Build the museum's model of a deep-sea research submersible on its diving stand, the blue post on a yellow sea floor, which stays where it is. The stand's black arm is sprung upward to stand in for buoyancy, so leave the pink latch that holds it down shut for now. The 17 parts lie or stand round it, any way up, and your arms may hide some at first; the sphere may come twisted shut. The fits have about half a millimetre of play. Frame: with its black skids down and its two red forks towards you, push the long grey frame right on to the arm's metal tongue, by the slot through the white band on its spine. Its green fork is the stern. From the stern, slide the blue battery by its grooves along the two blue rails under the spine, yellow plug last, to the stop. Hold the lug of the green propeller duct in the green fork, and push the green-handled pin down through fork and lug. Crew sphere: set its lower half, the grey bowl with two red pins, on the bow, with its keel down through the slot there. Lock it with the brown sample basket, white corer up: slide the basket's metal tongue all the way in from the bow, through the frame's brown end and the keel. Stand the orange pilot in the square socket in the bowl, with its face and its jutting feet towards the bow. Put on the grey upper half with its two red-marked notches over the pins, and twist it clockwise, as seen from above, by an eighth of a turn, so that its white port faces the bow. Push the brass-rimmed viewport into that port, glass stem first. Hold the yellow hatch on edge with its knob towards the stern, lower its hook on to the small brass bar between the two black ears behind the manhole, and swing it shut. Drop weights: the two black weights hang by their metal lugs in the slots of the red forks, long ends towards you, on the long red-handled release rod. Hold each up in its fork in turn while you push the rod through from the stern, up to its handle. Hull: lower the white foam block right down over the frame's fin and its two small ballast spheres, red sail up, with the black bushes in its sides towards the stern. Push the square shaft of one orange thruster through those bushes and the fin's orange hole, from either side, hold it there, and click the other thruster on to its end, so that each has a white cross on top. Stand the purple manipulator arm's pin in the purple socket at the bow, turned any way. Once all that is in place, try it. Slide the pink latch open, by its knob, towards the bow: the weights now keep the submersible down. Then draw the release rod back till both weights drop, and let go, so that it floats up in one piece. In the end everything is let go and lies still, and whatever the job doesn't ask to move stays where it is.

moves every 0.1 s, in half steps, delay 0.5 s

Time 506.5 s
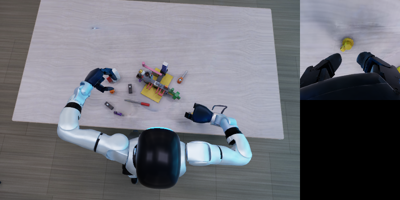C577 R557732287496597523400497499027e586678241 L457700320573567485527491596034e429658264

R506516498502498498500
R504514500
R504510500
R502504502
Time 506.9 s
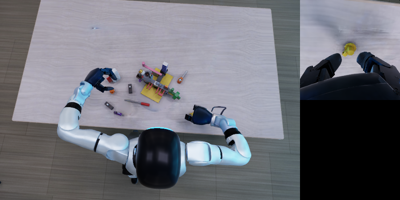C577 R558735285497597523400498497027e586679241 L457700320573567485527491596034e429658263

hold
hold
hold
R500510504500504500500
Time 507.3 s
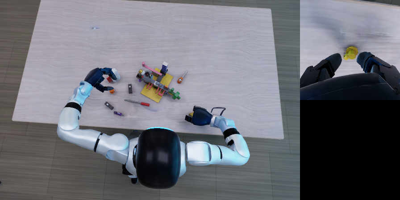C577 R558737285498597524400499495027e586680241 L457699320573566486527491596034e429658263

R500518508
R500522508
R504516504
R502512502
R502514502
R500514504
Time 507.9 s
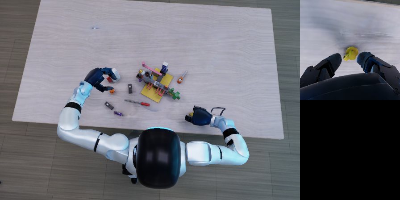C577 R558739285498597524400499497027e585681241 L457699320573566486527491596034e429658263

R502514502e501500512
R502514502e501498512
R502510500
R502506498
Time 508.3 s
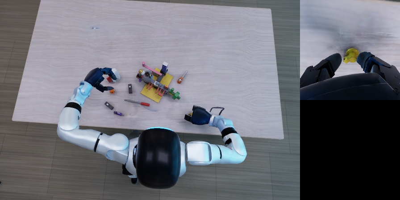C577 R558741286498597524400499497027e584683243 L457699320573566486527491596034e429658263

hold
hold
hold
R496500500500502502500
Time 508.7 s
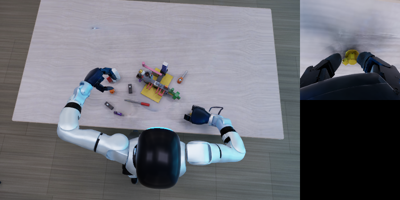C577 R559743287499597524400500496027e584684244 L456699320573566486527491596034e429658263

R496500500500504504500
R496500500500502502471
R498500498500502502471
R500500498500502500480
R500500498500500500490
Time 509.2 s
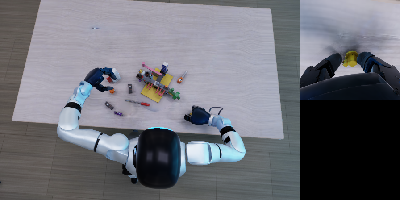C577 R559744287499597524400500497027e584684244 L456699320573566486527491596034e429658263

R500500498498500500490
R500500500500500500490
hold
hold
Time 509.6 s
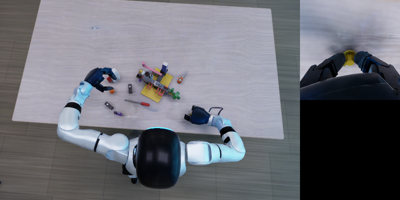C577 R558743287498597524400498498014e584684244 L456699320573566486527491596034e429658263

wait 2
R500482500
R500464500
R500436504498502504490
R501418512498506508490
R499410520495514522490
R498410526496520532490
R496414532494524540490
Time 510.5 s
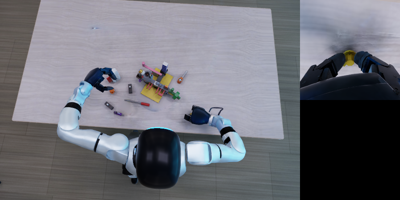C577 R558741286498597524400499498014e585681244 L456699320573566486527491596034e429658263

R494414534496526540490
R490422537494526540490
R486422541496526540490
R482434539494526538490
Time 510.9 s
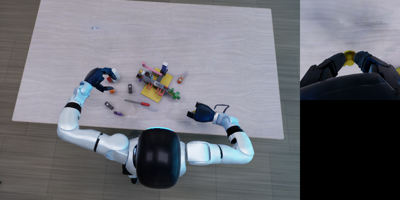C577 R559727289491597523401490504014e587674243 L456699320573566486527491596034e429658263

R478438539496526538490
R474444540496526538490
R468446542496526540490
R462452542496526540490
